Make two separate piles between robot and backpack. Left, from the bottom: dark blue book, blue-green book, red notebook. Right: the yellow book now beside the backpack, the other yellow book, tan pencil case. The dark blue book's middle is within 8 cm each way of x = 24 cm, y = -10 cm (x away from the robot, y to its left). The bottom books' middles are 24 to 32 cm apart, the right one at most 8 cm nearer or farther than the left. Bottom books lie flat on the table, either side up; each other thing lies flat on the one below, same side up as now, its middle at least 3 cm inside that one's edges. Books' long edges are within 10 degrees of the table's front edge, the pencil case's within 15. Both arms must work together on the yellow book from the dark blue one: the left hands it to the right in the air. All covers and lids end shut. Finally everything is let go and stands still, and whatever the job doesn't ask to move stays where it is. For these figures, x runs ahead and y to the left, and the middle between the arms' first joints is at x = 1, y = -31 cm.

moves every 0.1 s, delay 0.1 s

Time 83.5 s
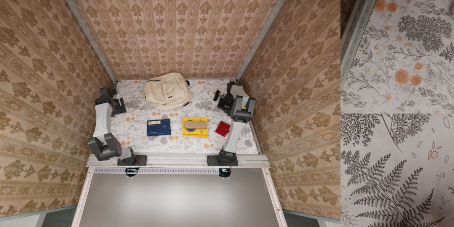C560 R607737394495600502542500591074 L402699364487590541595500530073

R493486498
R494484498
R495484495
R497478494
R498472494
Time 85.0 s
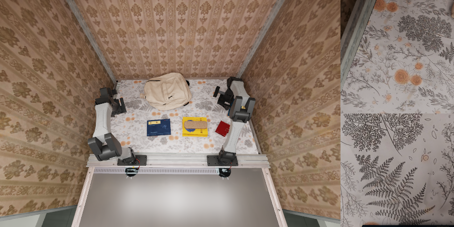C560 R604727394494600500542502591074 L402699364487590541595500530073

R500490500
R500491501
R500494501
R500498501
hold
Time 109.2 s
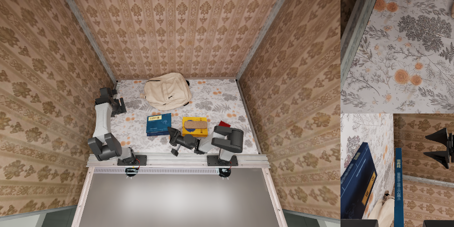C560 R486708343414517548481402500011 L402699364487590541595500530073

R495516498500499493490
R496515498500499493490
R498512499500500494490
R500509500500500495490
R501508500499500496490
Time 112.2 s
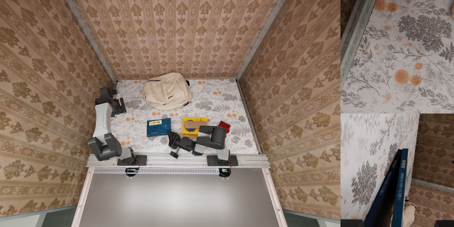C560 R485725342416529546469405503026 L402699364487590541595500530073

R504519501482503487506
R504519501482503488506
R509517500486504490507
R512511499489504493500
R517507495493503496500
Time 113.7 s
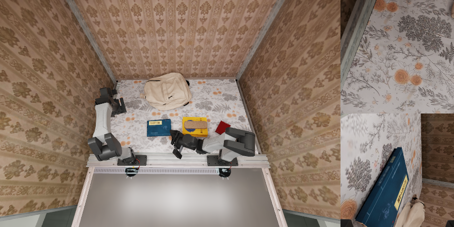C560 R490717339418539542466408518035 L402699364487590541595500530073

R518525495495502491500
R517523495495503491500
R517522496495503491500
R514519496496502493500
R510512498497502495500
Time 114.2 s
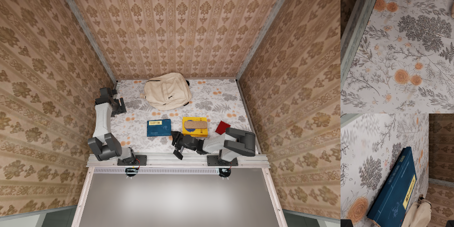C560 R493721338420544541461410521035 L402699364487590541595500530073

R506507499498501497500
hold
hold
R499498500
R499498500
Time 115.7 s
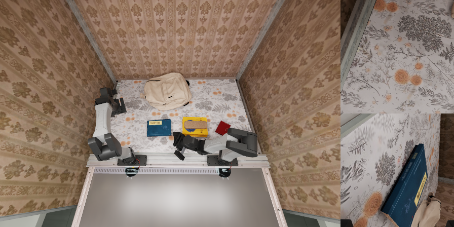C560 R497724337424550541456414524035 L402699364487590541595500530073

R546494503491517485500
R556494503487521483500
R572501500479525480500
R586509498473528477500
R598516495466530478506
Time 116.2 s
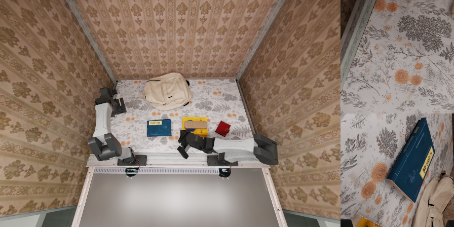C560 R512716338439563548455422544035 L402699364487590541595500530073

R603519491462530481506
R600519486459529488506
R591515482459528496500
R578511484463525504500
R565506488468522511500
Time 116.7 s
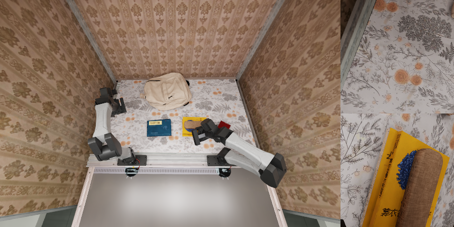C560 R552718341471587540482454587042 L402699364487590541595500530073

R558503493474520517506
R555502499479520520506
R557504504483522523505
R559505508487524525500
R553507511493521522500
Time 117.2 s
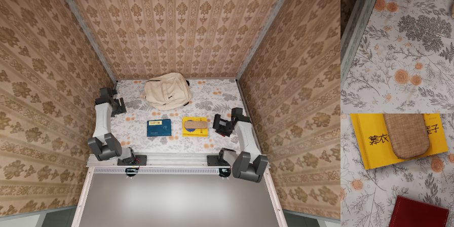C560 R585721340469592525535487593049 L402699364487590541595499530073

R546507513497517518500
R528507511500508512500
R516506509502503507500
R506503507503500504500
R503501507503499503500
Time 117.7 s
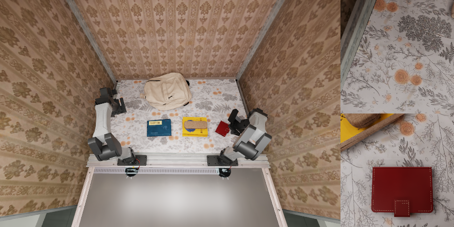C560 R600724341460588525556502583049 L402699364487590541595499530073

R502501506503499503500
R503500506503499503500
R503500506503499502500
R503500506503499502500
R502500505
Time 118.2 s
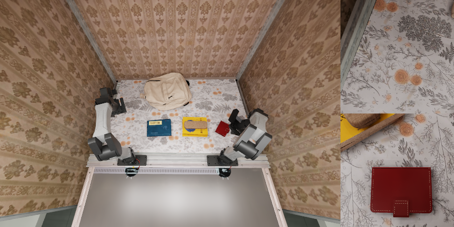C560 R601725341459587526556501583049 L402699364487590541595499530073

R501499504
R501499502
hold
hold
hold
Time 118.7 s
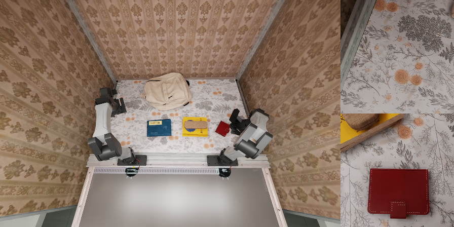C560 R601724343458586528555500583049 L402699364487590541595499530073

hold
R502504502
R503508504501500499500
R504515504
R505520505503501497500
R503525503502501498500
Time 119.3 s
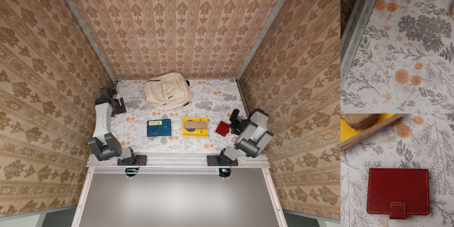C560 R601726343457586527555501583049 L402699364487590541595499530073

R500527500
R500524500
R501521500501501499500
R499516501
R498512502
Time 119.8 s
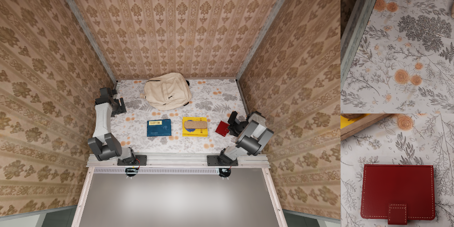C560 R601733343457586527555501583049 L402699364487590541595499530073

R494509503
R490508505
R488507504499501500500
R488506503
R492505501
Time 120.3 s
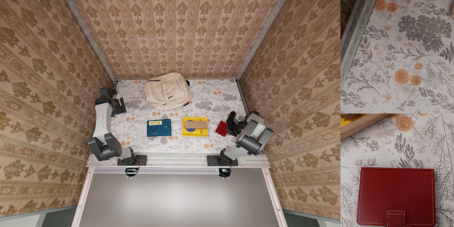C560 R600735344458586527554500584049 L402699364487590541595499530073

R495505499
R496505499
R496505499
R496503499
hold
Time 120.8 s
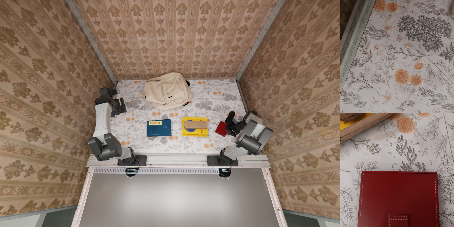C560 R598736344457586527556502583049 L402699364487590541595499530073

hold
hold
R501499501501499499460
R501499501500499500460
R501499500500499500464
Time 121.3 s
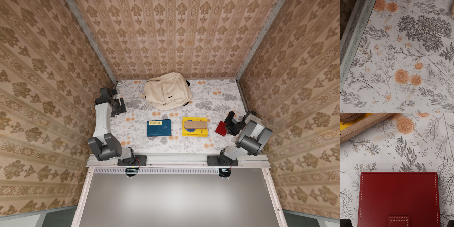C560 R598736344458586527556501583030 L402699364487590541595499530073

R501499500500499500477
R501499500500499500477
R501499500500500500477
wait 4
R500496496499499501490
R498492492497499502490
R500482489497499502490
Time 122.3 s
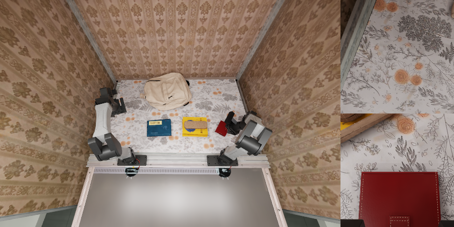C560 R598736344458586527556501583024 L402699364487590541595499530073

R503473487497500502490
R506464487497500502490
R505461486497500502490
R502456487497500502490
R498453487497500503490
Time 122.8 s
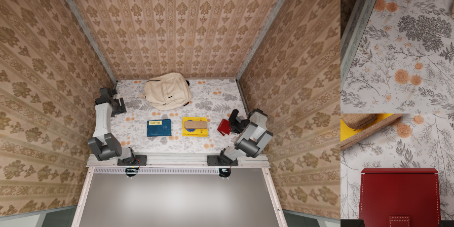C560 R601725343457586527556501583024 L402699364487590541595499530073

R492451490497502502490
R487450492498504502490
R470455492499510502490
R455460492500515502490
R440470490501520503490
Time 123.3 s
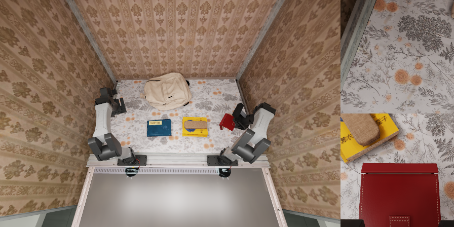C560 R599707343461586532558496581024 L402699364487590541595499530073

R436479488501525504490
R438492487499528505490
R444497492499531505490
R446499498501532506490
R446499501503534507490
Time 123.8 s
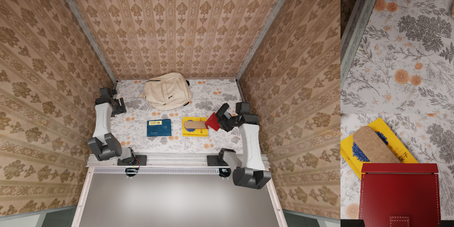C560 R571698337465585540568493573024 L402699364487590541595499530073

R443499501504535508490
R440499502504536509490
R437501503505537508490
R435503504506537508490
R432503504506536507490
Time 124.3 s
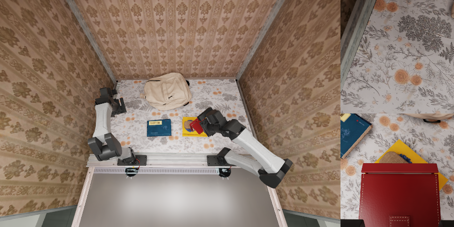C560 R544698330470583547580495560024 L402699364487590541595499530073

R427498504508535509490
R423494503509533512490
R421494501509530513490
R424499499508528511490
R426502496507526509490
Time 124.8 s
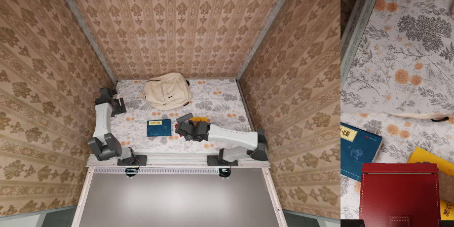C560 R515702326485582555593493536024 L402699364487590541595499530073

R430506493507525506490
R435508491506524504490
R439511490506522503490
R443513490505520502490
R453514492504516502490
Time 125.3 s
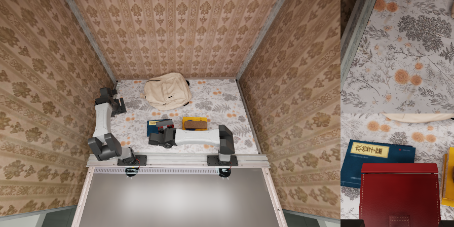C560 R483706321493579561599498514024 L402699364487590541595499530073

R462514493504512502490
R479512497504508500490
R488508499504506499490
R496506501503504499490
R499504502503503499490
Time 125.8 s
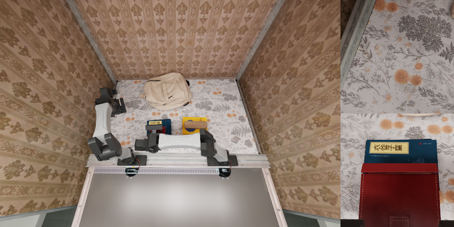C560 R468709318496578562600502504024 L402699364487590541595499530073

R501505502503502498490
R501505502503502498490
R501505502503502498490
R500505502503502499490
R500504502503502499490
R500503501
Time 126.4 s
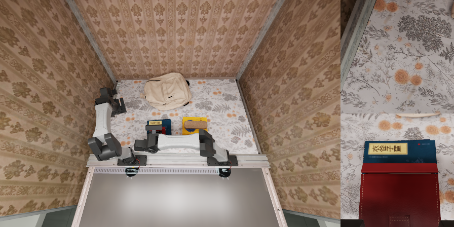C560 R468710318497577563600501503024 L402699364487590541595499530073

hold
hold
hold
hold
hold
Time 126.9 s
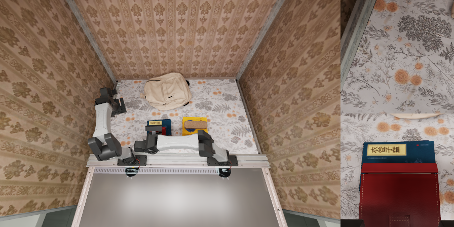C560 R468711318498576565600501502024 L402699364487590541595499530073

hold
R497501502
R495503505500499502490
R494509511
R494514517
R495519522
R497520528498499501490
R497520531497498501490
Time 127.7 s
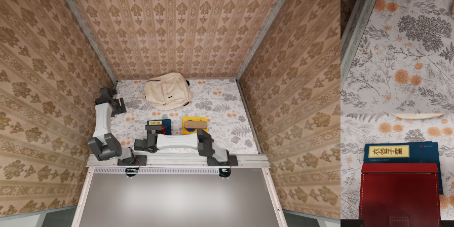C560 R467713321497576565600502502024 L402699364487590541595499530073

R495518532496498501490
R493518529494497502490
R492520527493496502490
R494528523492496501490
R496534519491496499490
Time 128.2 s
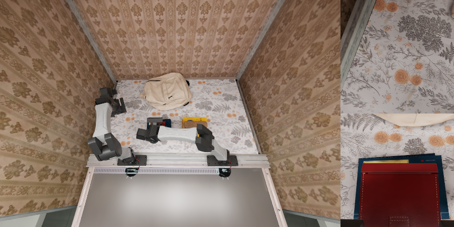C560 R467717334498577563600503500024 L402699364487590541595499530073

R497540513487496499490
R499545507484496498490
R501542500483496497490
R502539493484496497490
R502529490487496498490
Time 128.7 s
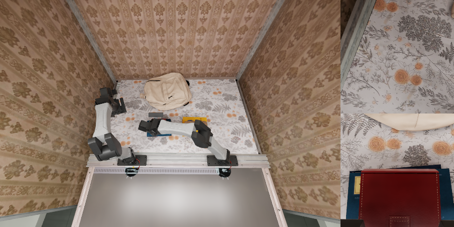C560 R467725344499581559600502498024 L402699364487590541595499530073

R501517491491496499490
R501511494494497500490
R501510495495497500490
R501510496495497500490
R501510496495497499490
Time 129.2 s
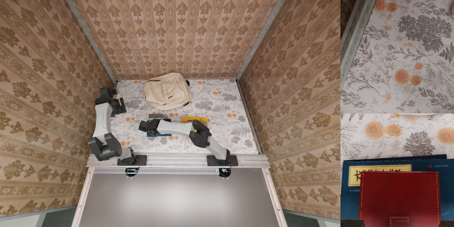C560 R467728342499585553600501500024 L402699364487590541595499530073

R501508497496497500490
R500505499
R501504501
R500502502
R500502501
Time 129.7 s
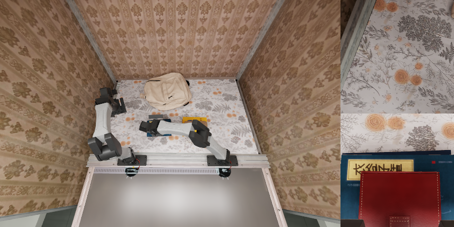C560 R467730340498586551600500503024 L402699364487590541595499530073

R500502501
R500502501
R500502501
R500502501
R500502501
R500502501
R500502501
R500502501
R500503502
R500504502
R500505502
R500506502
R500506501
R500506501
R500506502
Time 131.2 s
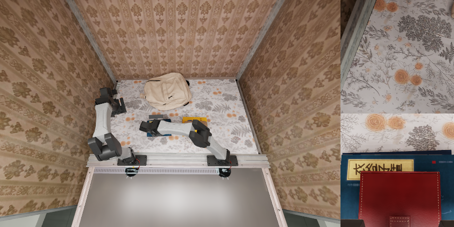C560 R468730340498586551600501503024 L402699364487590541595499530073

R500506502
R500506501499501500525
R500506501499501500525
R500506502499501500524
R500503502501501499505
R503503502
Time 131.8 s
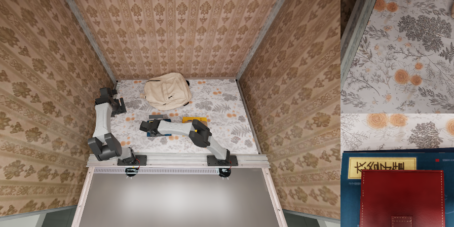C560 R467731340496587549600502503049 L402699364487590541595499530073

R503503502
R502503502
R502503502
R503503501
R503502501
R505499496501501497500
R507497492501501497500
R508489486500501496500
R509482480500501496500
R513471479498500496500
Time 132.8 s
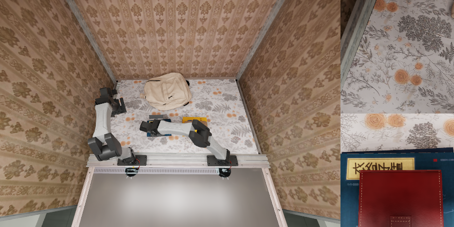C560 R468731340498587550600501501049 L402699364487590541595499530073

R512459478497498499500
R524447488496497502500
R536437496494496506500
R556431504492495508500
R571432514492494509500
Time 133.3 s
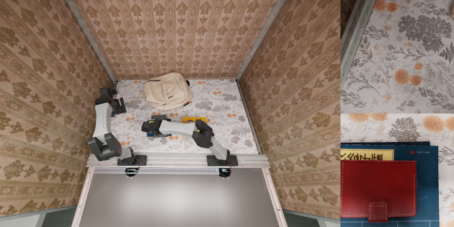C560 R477725337504589546600495502049 L402699364487590541595499530073

R579442518493492508500
R578453517495489508500
R573461515497486509500
R571463516500484511500
R570464518504483512500
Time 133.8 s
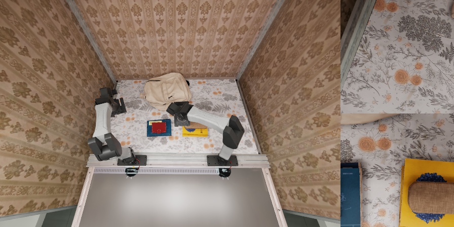C560 R513710347502593537600497501049 L402699364487590541595499530073

R569464520507482512500
R568466522511481510500
R568468524513479509500
R568471524516479506500
R567471525519479503500
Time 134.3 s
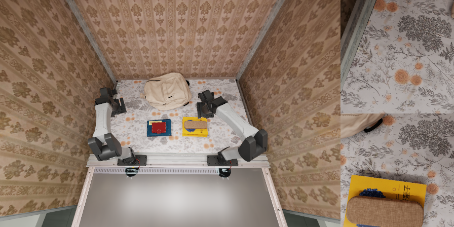C560 R549702357493591541600505506049 L402699364487590541595499530073

R557474520519480500500
R548475518519482498500
R529479512515484498500
R517481508513487499500
R503482504511489500500
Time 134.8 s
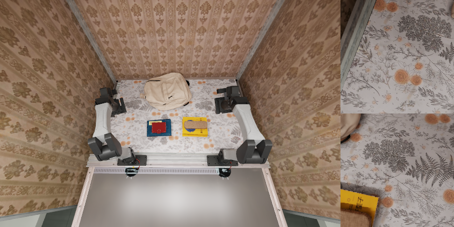C560 R575698364491586550599502514049 L402699364487590541595499530073

R496483502510492501500
R494483501509494501500
R493484501509495501500
R494484501508495501500
R494484501508495501500
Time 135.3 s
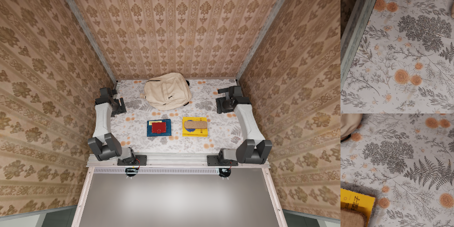C560 R577698365489586551598501519049 L402699364487590541595499530073

R494485500507496501500
R495488500506497501500
R497494500503498500500
hold
R500502500
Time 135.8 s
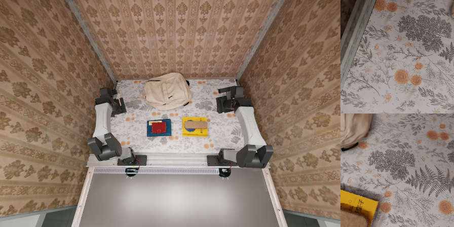C560 R575694365487581557598500522049 L402699364487590541595499530073

R500502500
R500502500
R499502500
R500502500
hold
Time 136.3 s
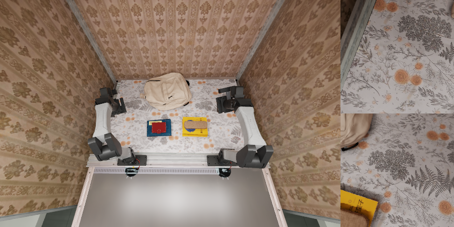C560 R575694365487581557597500522049 L402699364487590541595499530073

R500502499
hold
hold
hold
hold
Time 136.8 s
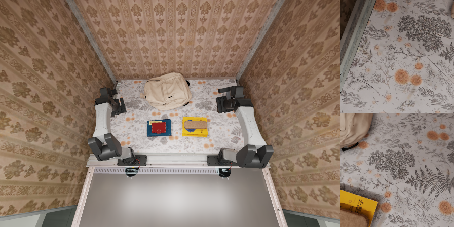C560 R575694365487581557597500522049 L402699364487590541595499530073

hold
hold
hold
hold
hold
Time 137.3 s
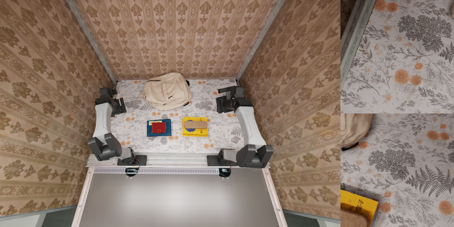C560 R575694365487581556597500523049 L402699364487590541595499530073

done
